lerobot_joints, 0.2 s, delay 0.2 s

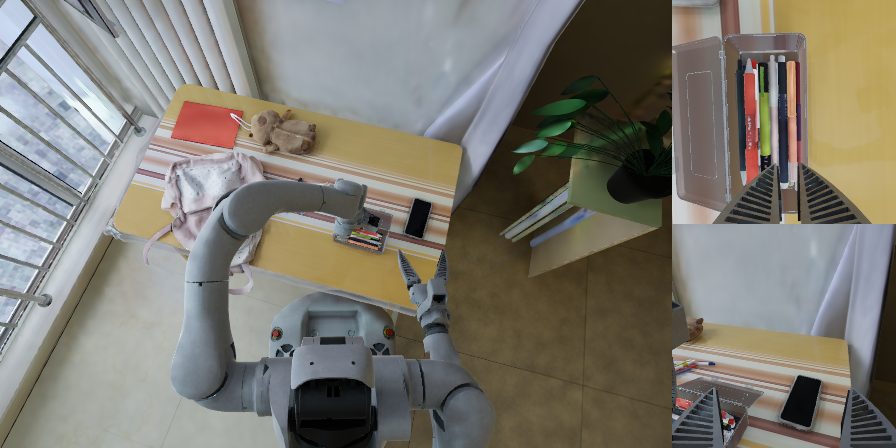R joints -128 3 9 -162 5 -16 6, 335 -265 198, 93 -1 -38, 0 -100 1, 119. L joints -55 0 126 -88 -64 46 -37, 438 -48 64, -1 0 -100, -96 29 0, 17. Camera 52 2 1277, 33 -1 -94, -1 -100 1
{"right_j1.pos": -128.2, "right_j2.pos": 3.5, "right_j3.pos": 8.9, "right_j4.pos": -162.4, "right_j5.pos": 5.4, "right_j6.pos": -16.2, "right_j7.pos": 5.7, "right_grip.pos": 99, "left_j1.pos": -55.0, "left_j2.pos": 0.0, "left_j3.pos": 125.5, "left_j4.pos": -88.1, "left_j5.pos": -63.6, "left_j6.pos": 46.5, "left_j7.pos": -36.8, "left_grip.pos": 15}

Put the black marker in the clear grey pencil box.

{"right_j1.pos": -128.2, "right_j2.pos": 3.5, "right_j3.pos": 8.9, "right_j4.pos": -162.4, "right_j5.pos": 5.4, "right_j6.pos": -16.2, "right_j7.pos": 5.7, "right_grip.pos": 99, "left_j1.pos": -57.3, "left_j2.pos": 0.8, "left_j3.pos": 124.9, "left_j4.pos": -89.6, "left_j5.pos": -63.9, "left_j6.pos": 46.9, "left_j7.pos": -37.8, "left_grip.pos": 15}
